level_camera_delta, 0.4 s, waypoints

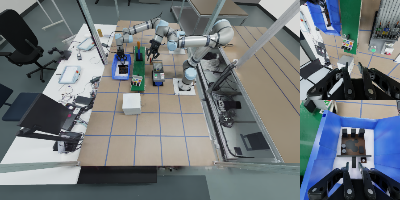R -308 957 1072, 5 94 -34, -99 0 -12, 37. L 29 692 831, -34 85 -40, 93 38 2, 38. Camera 1032, 4 87 49, 100 -5 0

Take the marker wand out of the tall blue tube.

R497459512500500501499 L499500506494514500501
